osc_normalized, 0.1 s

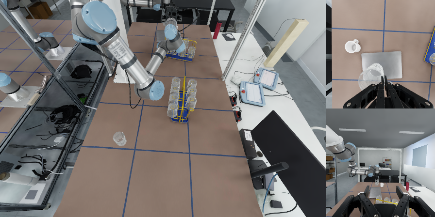R 418 62 552, 2 100 -4, 100 -2 1, 88. L 358 801 224, -2 0 -100, 2 -100 0, 6. Camera 403 -1122 1004, -2 57 -82, 100 5 1

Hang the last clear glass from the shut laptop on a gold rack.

[0.000, 0.000, 0.000, 0.000, 0.000, 0.000, -0.99, 0.029, -0.201, 0.036, -0.104, 0.058, 0.068, 1.00]
